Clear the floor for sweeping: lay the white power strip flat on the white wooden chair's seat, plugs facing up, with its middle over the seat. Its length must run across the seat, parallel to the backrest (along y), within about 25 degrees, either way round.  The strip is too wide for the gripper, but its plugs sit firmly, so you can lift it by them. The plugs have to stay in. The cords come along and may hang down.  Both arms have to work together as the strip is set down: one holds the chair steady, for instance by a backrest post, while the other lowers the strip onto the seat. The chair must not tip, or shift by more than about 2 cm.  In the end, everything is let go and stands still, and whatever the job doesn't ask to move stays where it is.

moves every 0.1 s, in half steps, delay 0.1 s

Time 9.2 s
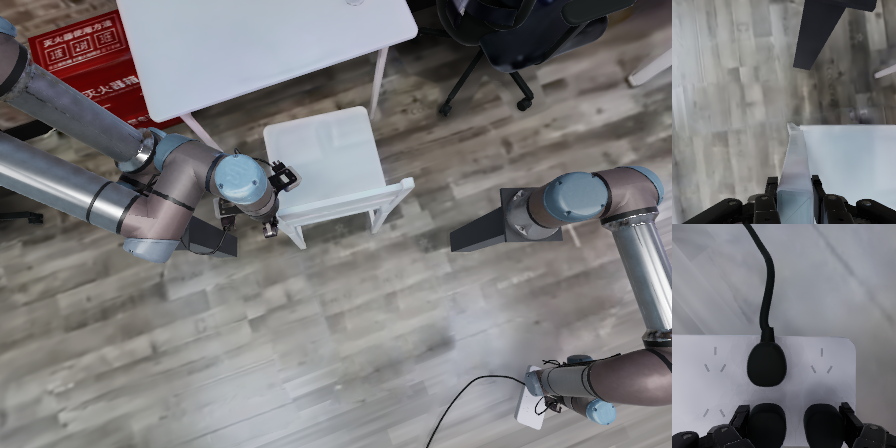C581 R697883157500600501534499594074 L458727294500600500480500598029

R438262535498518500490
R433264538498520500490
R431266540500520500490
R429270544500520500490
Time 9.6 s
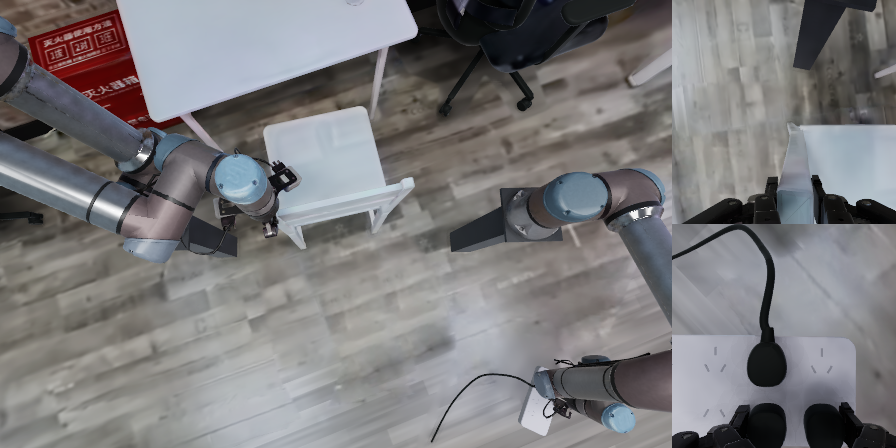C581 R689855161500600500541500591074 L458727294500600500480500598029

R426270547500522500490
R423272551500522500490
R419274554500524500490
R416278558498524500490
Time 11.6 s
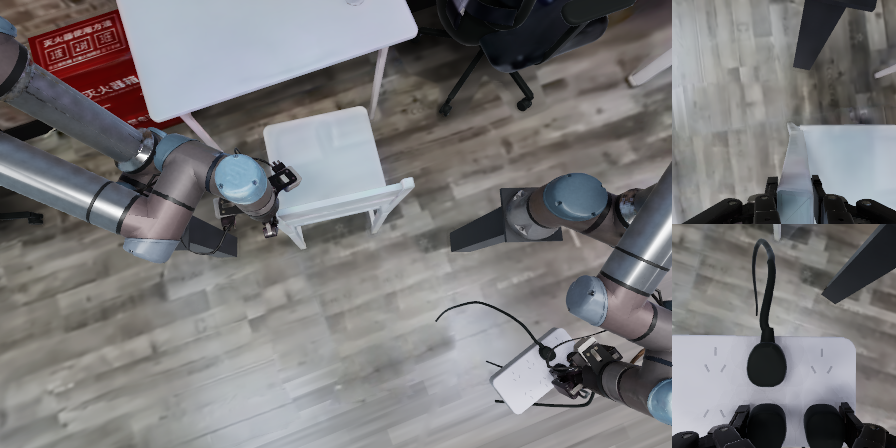C581 R630733206500600500581499558074 L458727294500600500480500598029

R374354647500526502490
R375362655500526500490
R378370663498526500490
R386384665498524500490
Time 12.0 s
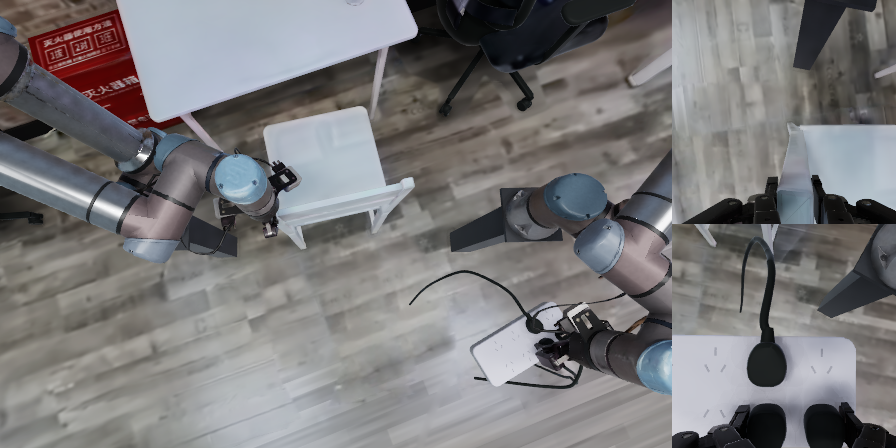C581 R614715223500600501587500549074 L458727294500600500480500598029

R392396665498522500490
R411416646500518500490
R428432629500516502490
R452454590500510502490
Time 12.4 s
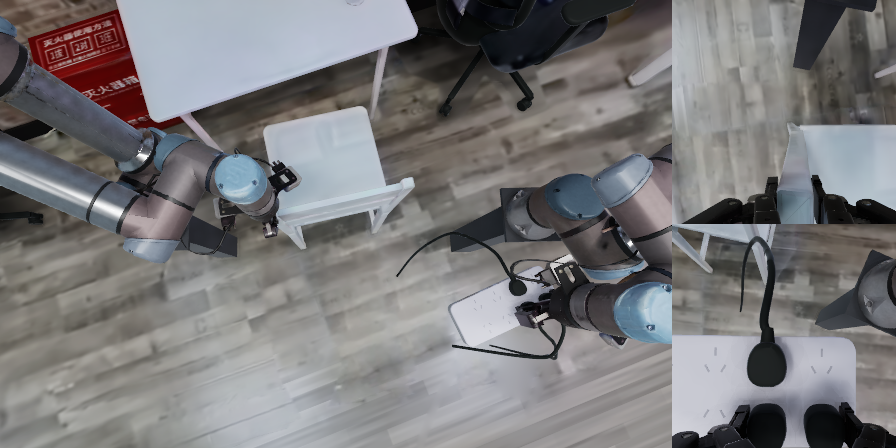C581 R600702242501600500591499541074 L458727294500600500480500598029

R471472558500508502490
R485484532
R493492517
R497496508
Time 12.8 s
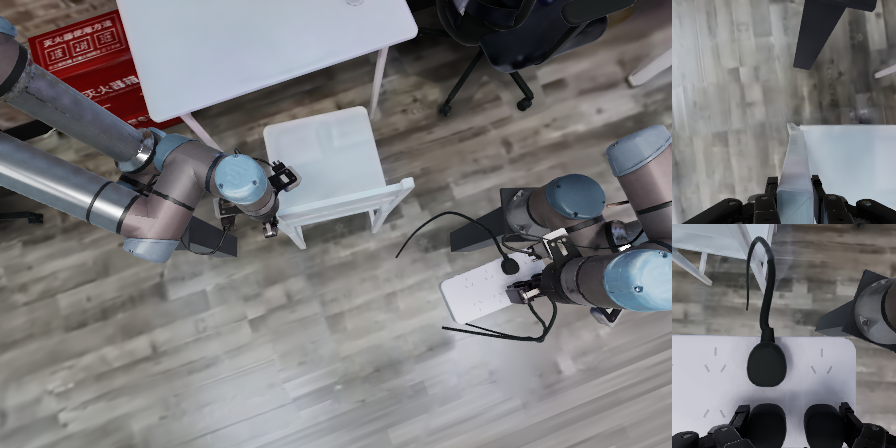C581 R596698251500600500593500537074 L458727294500600500480500598029

R499496504
hold
hold
hold
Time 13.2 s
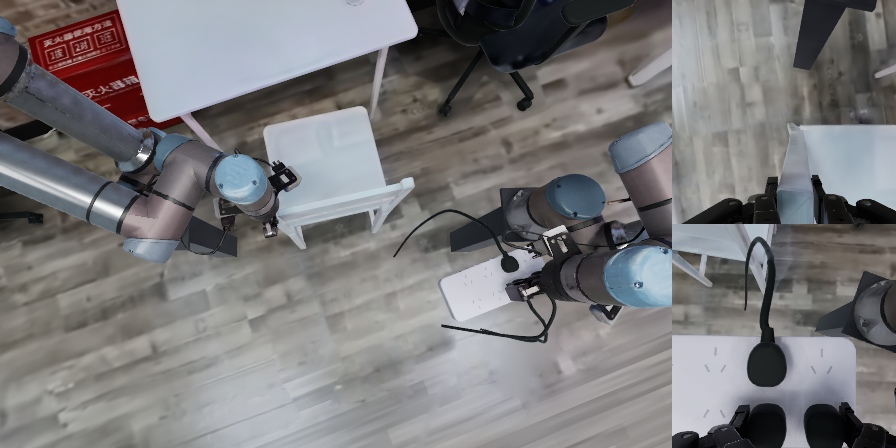C581 R595698251500600500593500536074 L458727294500600500480500598029

hold
R488494523
R477486545500504500490
R458474591500508500490
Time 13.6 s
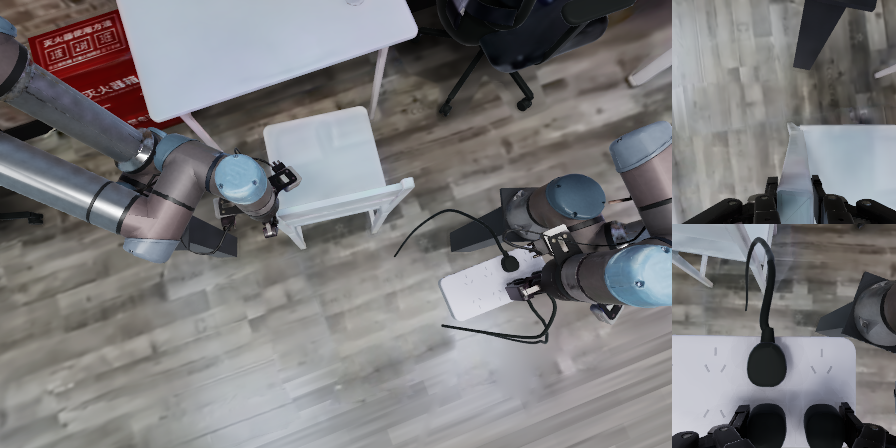C581 R595697252500600500593500536074 L458727294500600500480500598029

R442466627500512500490
R430462665500514500490
R426462695500516500490
R428468716500518500490
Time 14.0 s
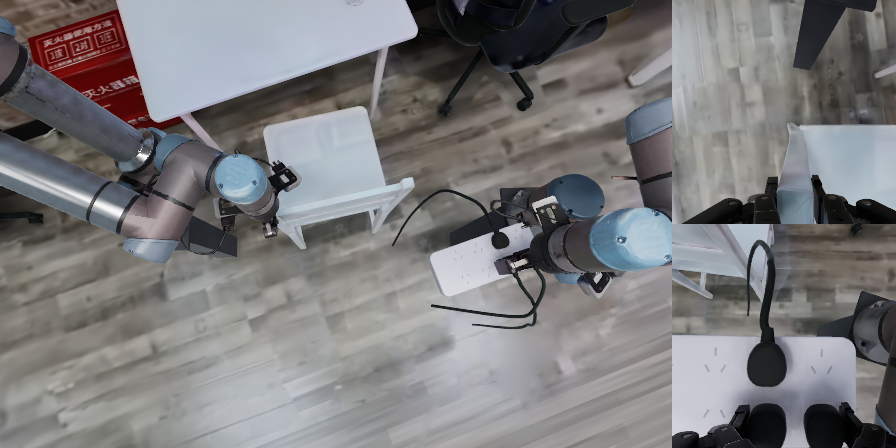C581 R589694266500600500595500533074 L458727294500600500480500598029

R433474728500518500490
R444482736500516500490
R451488741500516500490
R460500745500512498490
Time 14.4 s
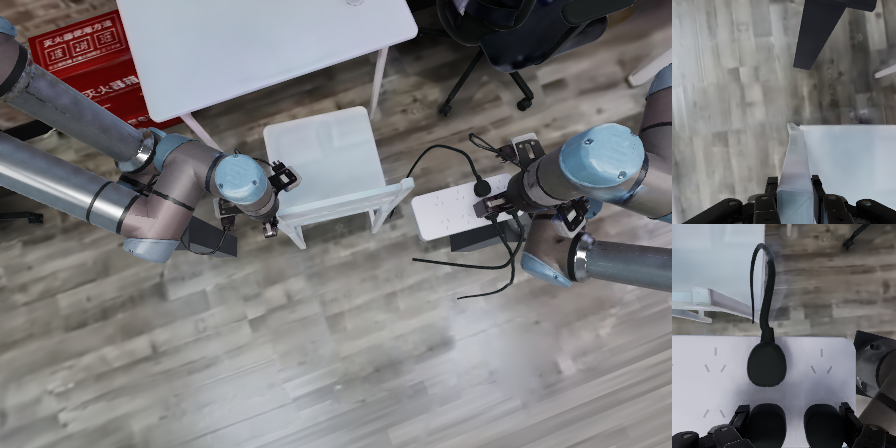C581 R580690292499600500597501526074 L458727294500600500480500598029

R468508748500508500490
R478524748
R488538747
R498564740
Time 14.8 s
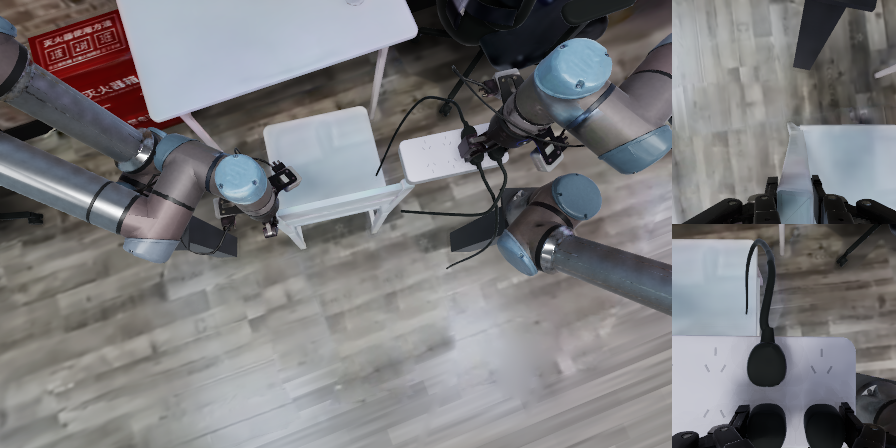C581 R575691321500600500598500522074 L458727294500600500480500598029

R505584733
R512618714
R516644699
R518674671
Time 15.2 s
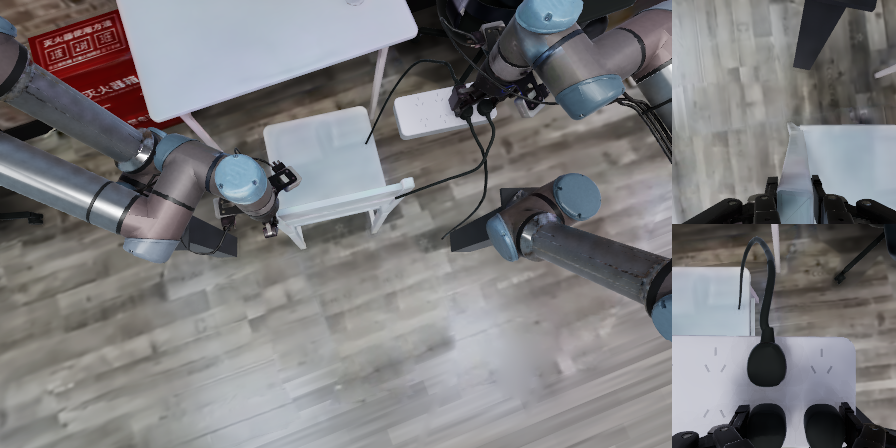C581 R575700349500600500598500522074 L458727294500600500480500598029

R520696649
R520714618
R519728598
R517736573
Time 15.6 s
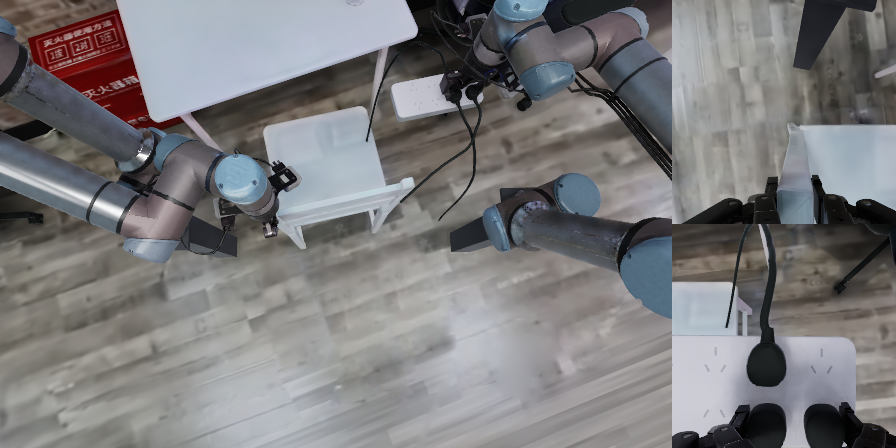C581 R577722369500600500598500522074 L458727294500600500480500598029

R516742557
R510746540
R504748527
R492750513
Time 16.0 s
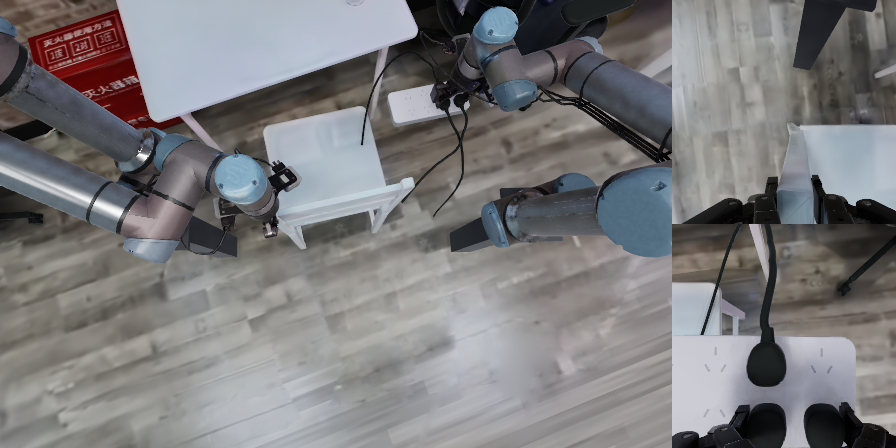C581 R578750377500600500598500522074 L458727294500600500480500598029

R481750503
R455742491
R432736480
R390704467
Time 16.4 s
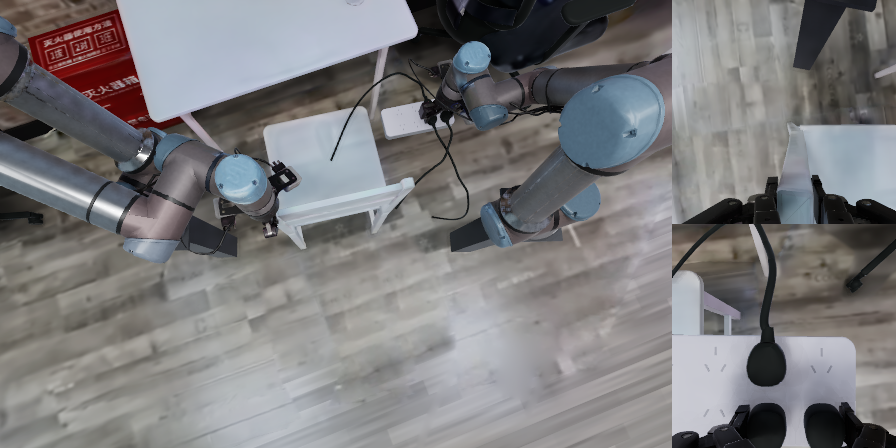C581 R576780379500600500598500522074 L458727294500600500480500598029

R353676457
R316628449
R290590442
R275554437
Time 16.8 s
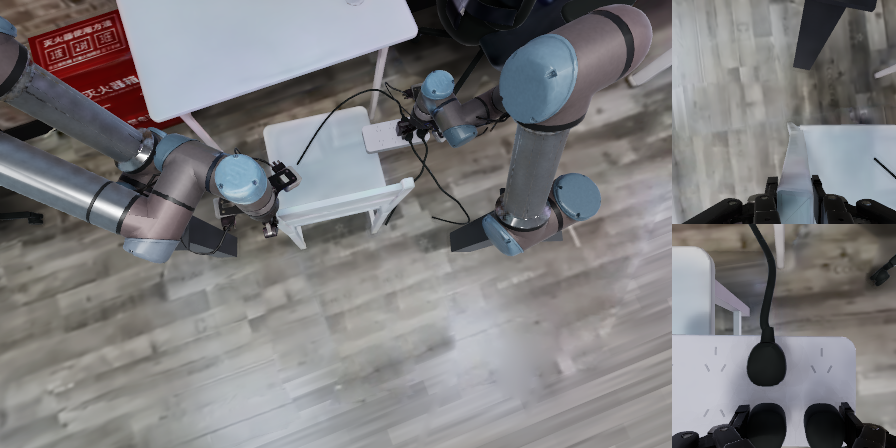C581 R560801376499600500598500522074 L458727294500600500480500598029

R265530436
R269514434
R277506435
R297512440
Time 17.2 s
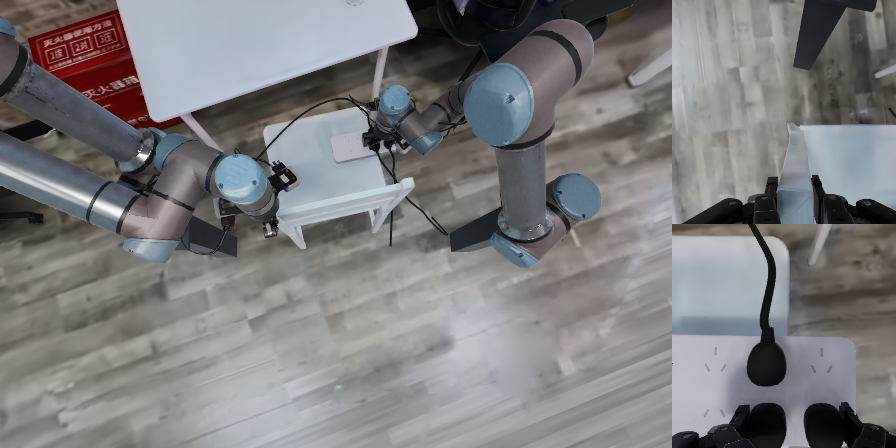C581 R533806369499600500598501522074 L458727294500600500480500598029

R314518445
R351540455
R382556466
R423564476
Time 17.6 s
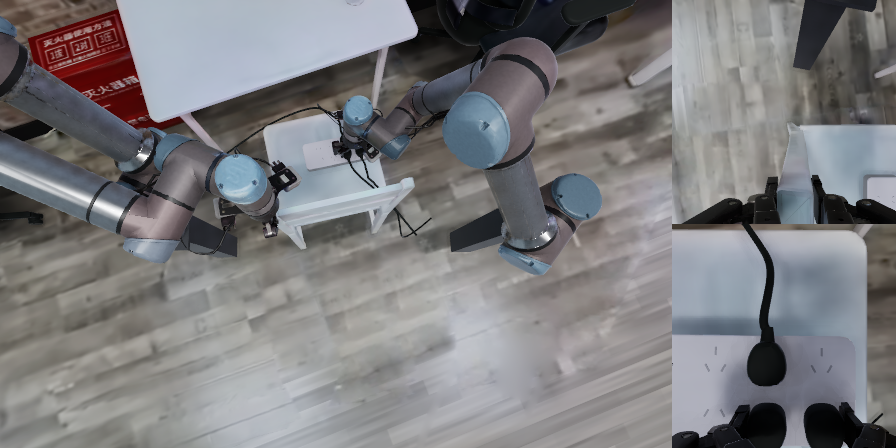C581 R510808363499600500598500522074 L458727294500600500480500598029

R454566483
R477556488
R489548492
R497536495
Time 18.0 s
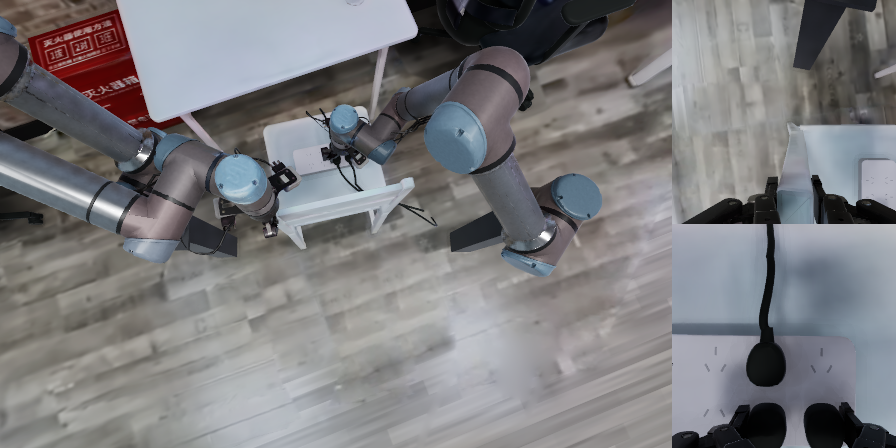C581 R503815361499600500598500522074 L458727294500600500480500598029

R499528496
R501520496
R501512496
R501508496
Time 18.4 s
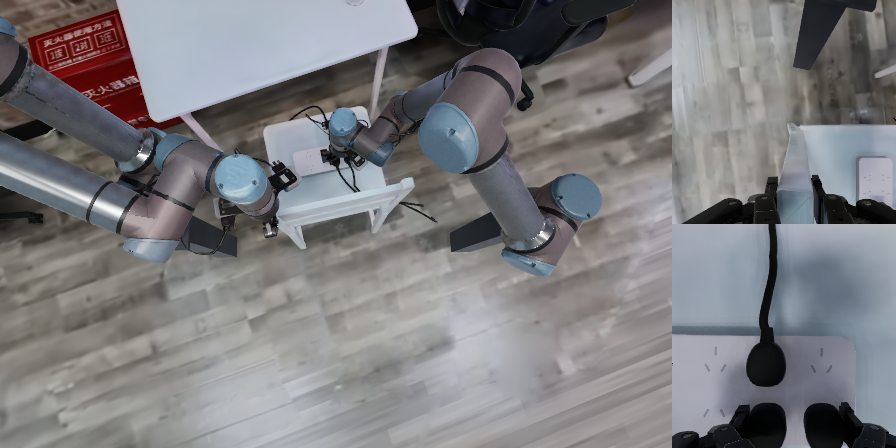C581 R502818361499600500598500522074 L458727294500600500480500598029

R501506496
R503506496
R503504496
R502504498
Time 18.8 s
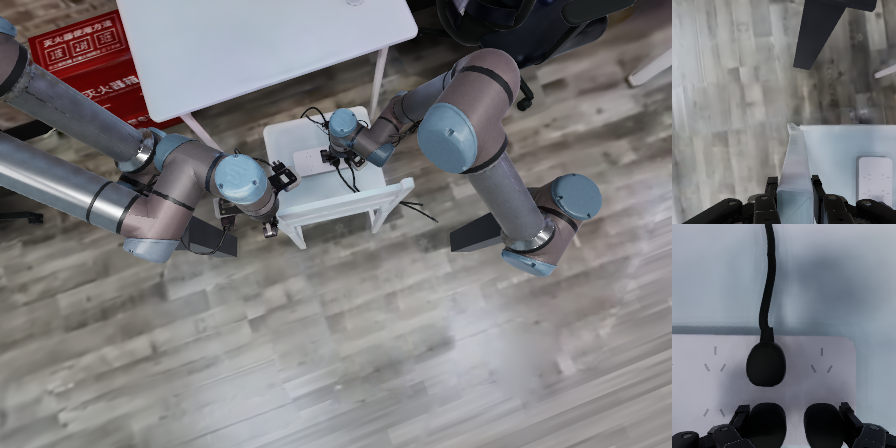C581 R502818361499600500598500522074 L458727294500600500480500598029

hold
hold
hold
hold
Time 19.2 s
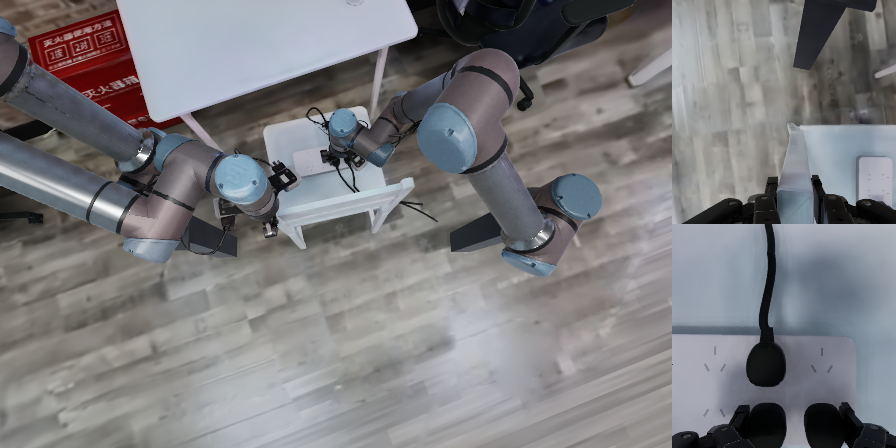C581 R502819361499600500598501522074 L458727294500600500480500598029

hold
hold
hold
hold
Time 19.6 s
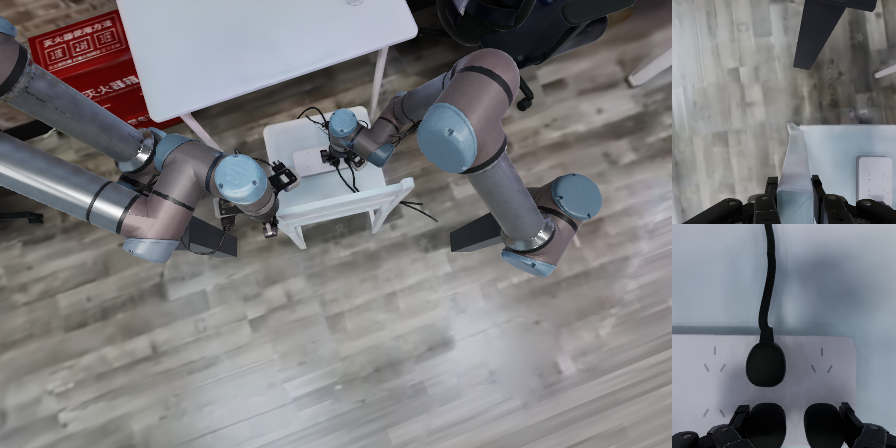C581 R502819361499600500598501521074 L458727294500600500480500598029

hold
hold
hold
hold
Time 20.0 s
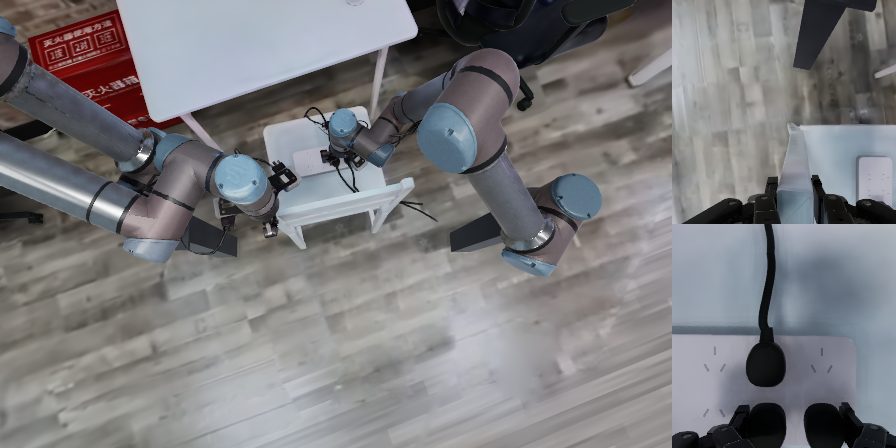C581 R502819361499600500598501521074 L458727294500600500480500598029

R502500498498500498514
R502500498498500498514
R502498498498500498514
R502498498498500500514
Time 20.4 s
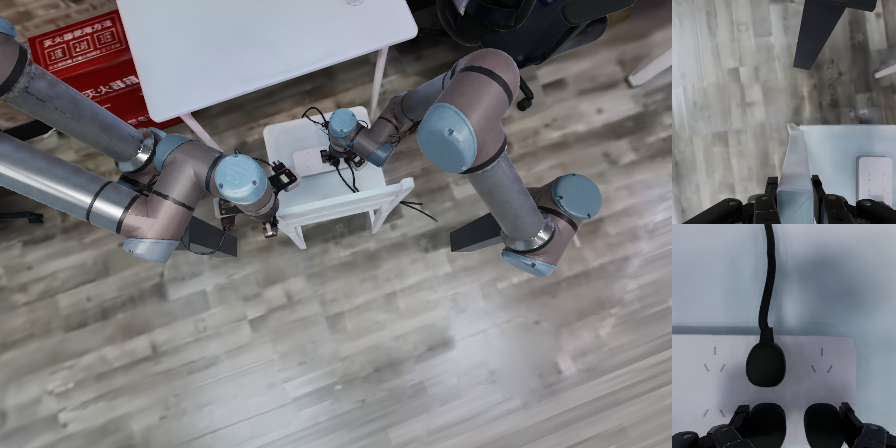C581 R502819361500600500598500521074 L458727294500600500480500598029

R502492498500500500513 L498498500500500500540
R500486500 L498498500500500500540
R500468500 L498496500500500500540
R500448502 L498494500500500500540
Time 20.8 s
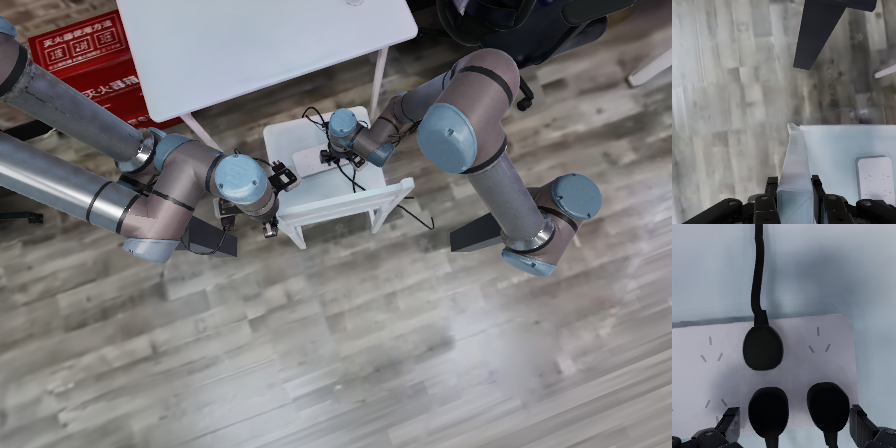C581 R502819360500600500598500521088 L458727294500600500480500598031

R500424502 L500486500500500500540
R500402502 L500480500500500500540
R500388502 L502454500500500500526
R500378502 L502432500500500500519
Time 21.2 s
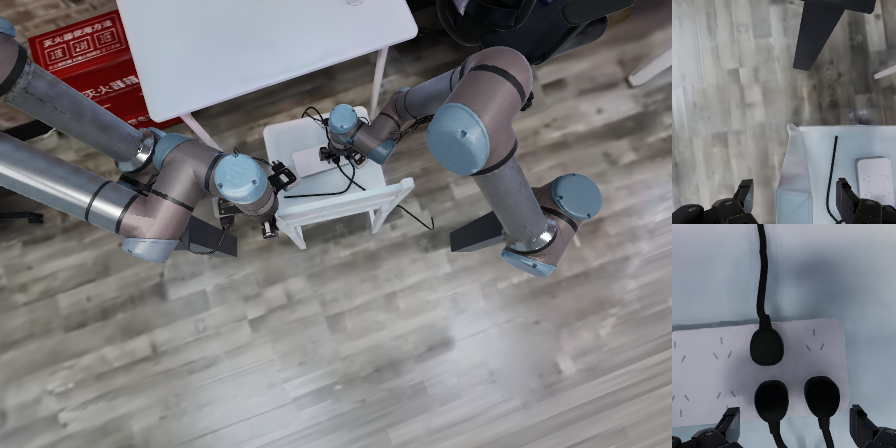C581 R502811360500600500598500521088 L458726294500600500480500598070

R502386500 L502406500500500500516
R502396500 L500388500500500500506
R502418500 L500392500
R502438500 L500404500
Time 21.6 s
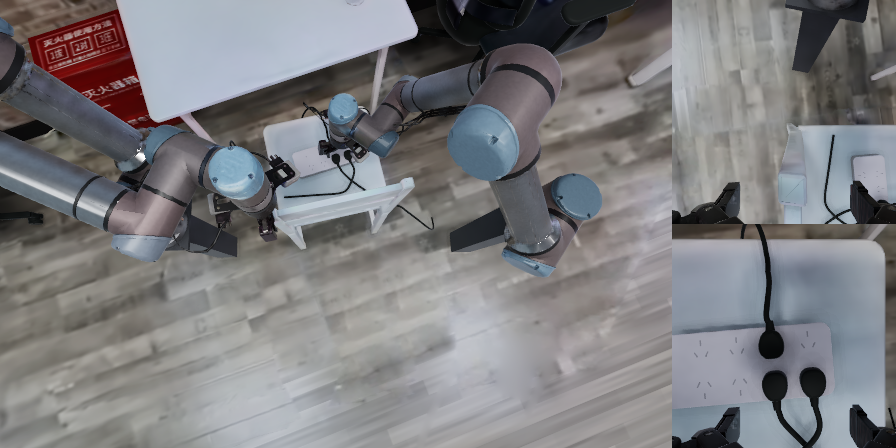C581 R502798360500600500598500521088 L458717294499600500480500598087

R502458500 L500432500
R500474500 L500456500
R500484500 L500474500
R500490502 L500486500
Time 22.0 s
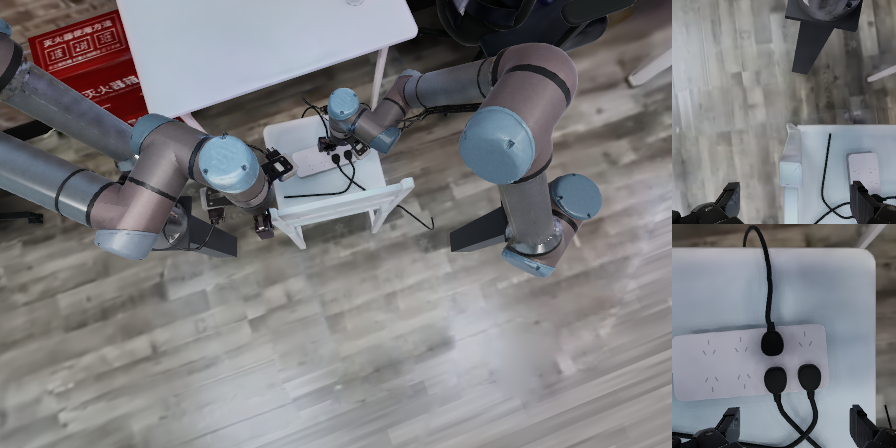C581 R502792360500600500598500521088 L458708294499600500480500598087

R500492502 L500492500
R500494502
R500494502
R500496502
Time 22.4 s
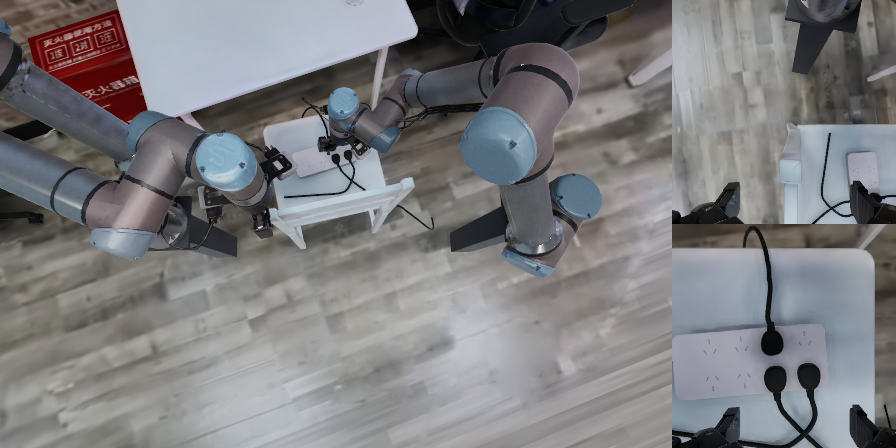C581 R502792360500600500598500521088 L458706294500600500480500598087

L500504500
L500504500
L500504500
hold
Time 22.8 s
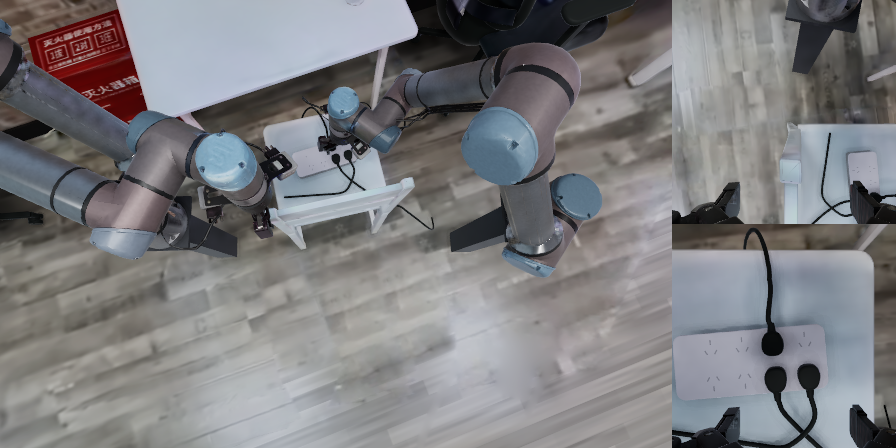C581 R502791360500600500598500521088 L458706294500600500480500598087

hold
hold
hold
hold
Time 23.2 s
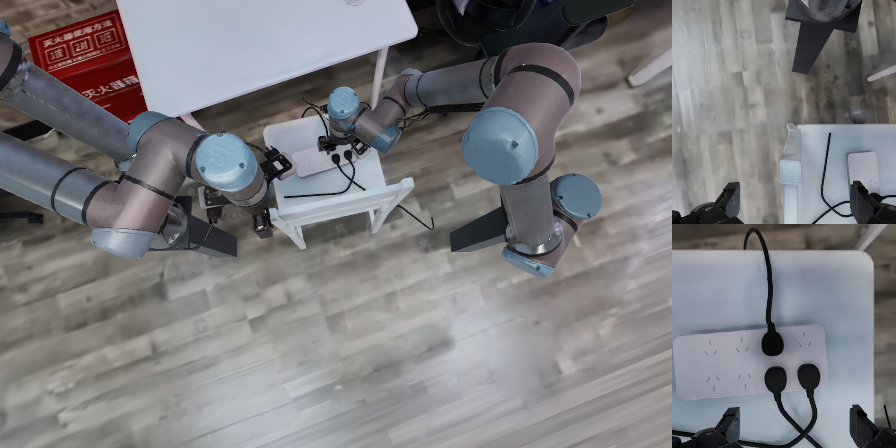C581 R502791360500600500598500522088 L458707294500600500480500598087

hold
hold
hold
hold
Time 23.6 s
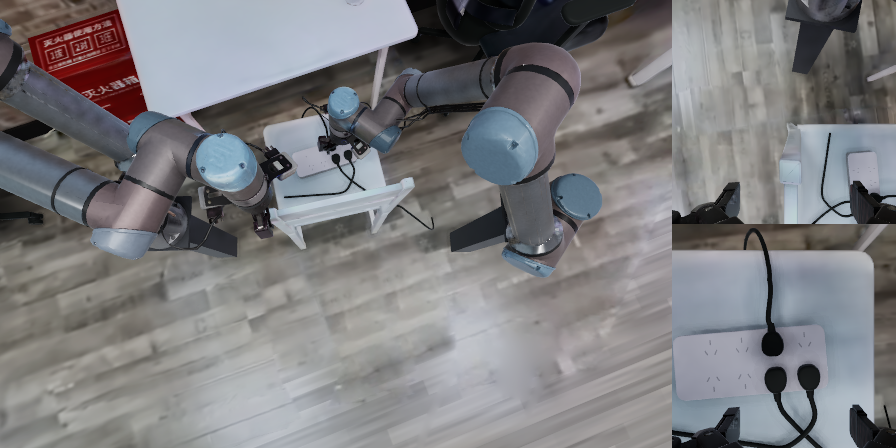C581 R502791361500600500598500521088 L458707294500600500480500598087

hold
hold
hold
hold
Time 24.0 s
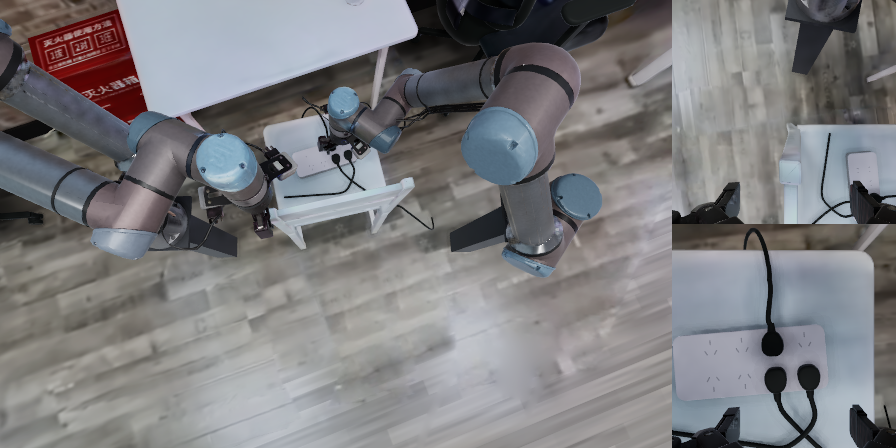C581 R502791360500600500598500521088 L458707294499600500480500598087

done
